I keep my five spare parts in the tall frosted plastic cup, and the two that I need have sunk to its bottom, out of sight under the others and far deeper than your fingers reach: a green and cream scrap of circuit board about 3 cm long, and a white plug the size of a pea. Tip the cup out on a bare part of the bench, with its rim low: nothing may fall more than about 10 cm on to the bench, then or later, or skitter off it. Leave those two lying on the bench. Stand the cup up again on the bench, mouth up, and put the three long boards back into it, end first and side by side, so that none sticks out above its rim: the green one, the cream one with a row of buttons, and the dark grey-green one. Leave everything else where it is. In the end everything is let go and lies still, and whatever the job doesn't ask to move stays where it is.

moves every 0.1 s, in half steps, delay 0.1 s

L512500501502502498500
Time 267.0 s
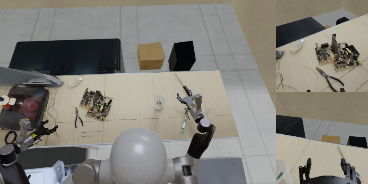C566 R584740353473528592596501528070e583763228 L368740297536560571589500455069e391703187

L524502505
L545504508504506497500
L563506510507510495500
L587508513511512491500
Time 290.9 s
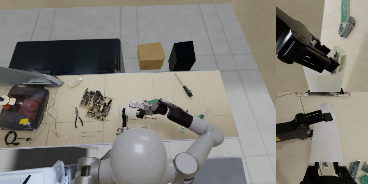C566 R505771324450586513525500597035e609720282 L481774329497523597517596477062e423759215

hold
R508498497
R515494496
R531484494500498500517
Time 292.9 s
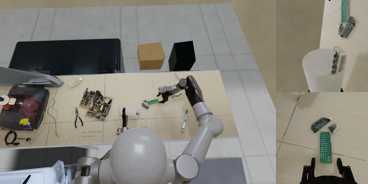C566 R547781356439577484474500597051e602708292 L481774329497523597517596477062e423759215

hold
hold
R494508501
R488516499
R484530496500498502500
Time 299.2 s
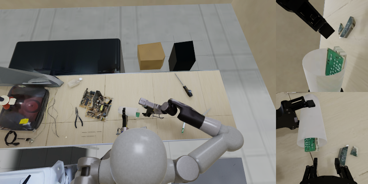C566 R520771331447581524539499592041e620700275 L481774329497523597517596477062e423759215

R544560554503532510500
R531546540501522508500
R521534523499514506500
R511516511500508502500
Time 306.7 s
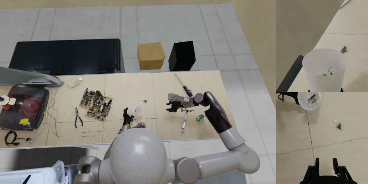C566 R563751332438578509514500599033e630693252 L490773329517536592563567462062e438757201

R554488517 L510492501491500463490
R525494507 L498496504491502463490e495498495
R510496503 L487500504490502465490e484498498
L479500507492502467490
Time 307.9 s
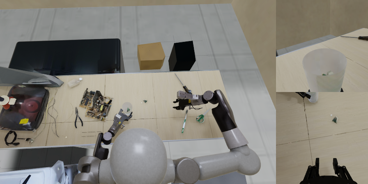C566 R569749333437577509514500599033e631693251 L486776330548530582586500449062e437756199

L496508503
L498506502e483500504
Le481500504
hold
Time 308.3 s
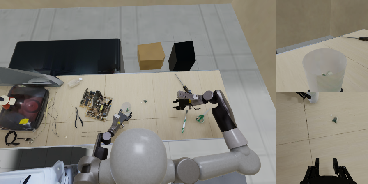C566 R569749333437577509514500599033e631693251 L485778330548530582586499450062e436756199

hold
hold
hold
hold
hold
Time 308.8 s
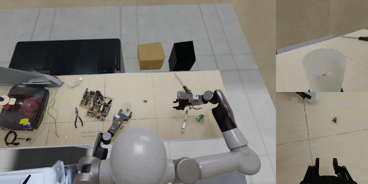C566 R569749333437577509514500599033e631693251 L485777330548530582586500450062e435756199

hold
L500502500
L500504500
L500504500498500500514
L500502500500500500508
L500500500500500500506
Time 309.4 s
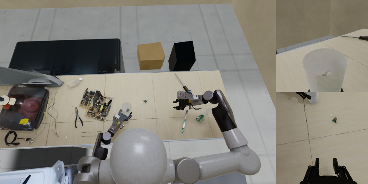C566 R569749333437577509514500599033e631693251 L485778331548530582586500450067e435756199

hold
hold
hold
hold
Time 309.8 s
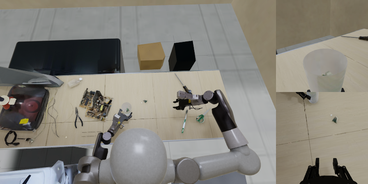C566 R569749333437577509514500599033e631693251 L485778331548530582586500450068e435756199

L497500494
L494498487
L487496474
L480496465
L474490452
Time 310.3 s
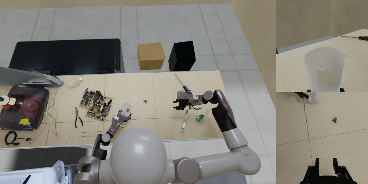C566 R569749333437577509514500599033e631693251 L483777326548530582587500450068e433752194

L469482444
L467472439
L465466439
L474470452
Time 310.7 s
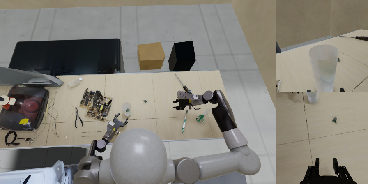C566 R569749333437577509514500599033e631693251 L476772315548530583587499450068e430745185

L482482466
L492490483
L499496494
hold
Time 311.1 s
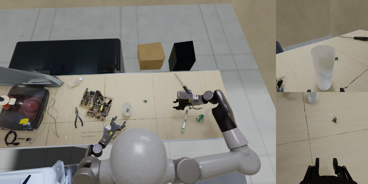C566 R569749333437577509514500599033e631693251 L474769311548530582587500450068e429739179

hold
hold
hold
hold
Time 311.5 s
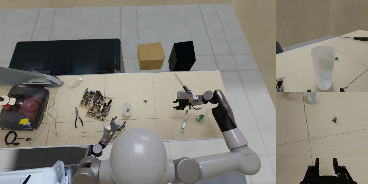C566 R569749333437577509514500599033e631693251 L474769311548530582587500450068e428739179

hold
hold
hold
hold
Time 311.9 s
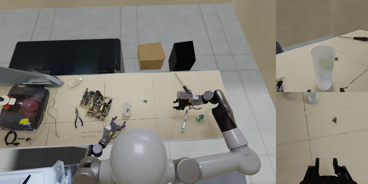C566 R569749333437577509514500599033e631693251 L474769311548530582586500450068e428739179

hold
hold
hold
hold
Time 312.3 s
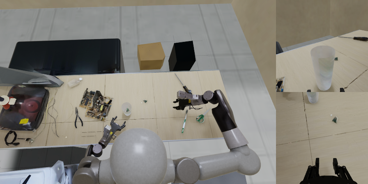C566 R569749333437577509514500599033e631693251 L474769311548530582586500450068e428739179

done
